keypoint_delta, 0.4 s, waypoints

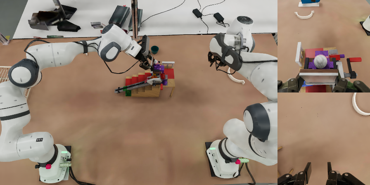R 458 920 639, 0 100 0, 93 0 -38, 36. L 76 901 637, 67 73 -10, -10 -4 -99, 63. Camera 1206, -1 90 44, 100 1 0

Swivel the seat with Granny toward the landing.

R500500500504500498496500502 L500501504504500536496498457
